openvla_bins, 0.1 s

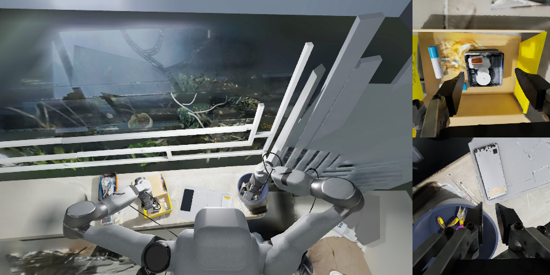R 212 338 1292, -24 53 81, -89 -46 3, 19. L -345 447 1404, -2 57 82, -92 30 -23, 62. Camera 1470, 1 -56 -83

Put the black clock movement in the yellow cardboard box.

128 128 128 128 128 128 51 141 118 117 128 133 124 161
